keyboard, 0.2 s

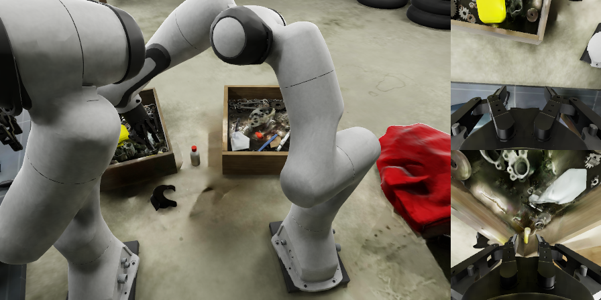R -262 668 709, 34 93 -12, 35 0 94, 32. L -595 521 568, -1 100 0, 47 1 -88, 70. Camera 794, 0 71 71, 100 0 0

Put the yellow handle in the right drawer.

R> d2 f5 s1 q1 L> x1
